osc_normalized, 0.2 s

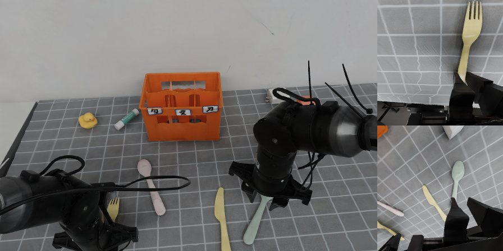R 259 -97 64, 1 -1 -100, -49 -87 1, 31. L 183 214 16, -2 1 -100, 5 -100 -1, 19. Camera 11 31 568, 67 3 -74, -1 -100 -4

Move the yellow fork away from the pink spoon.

[0.004, 0.002, 0.002, -0.001, -0.001, 0.007, 0.38, -0.003, 0.002, -0.003, 0.001, 0.004, 0.002, 0.38]
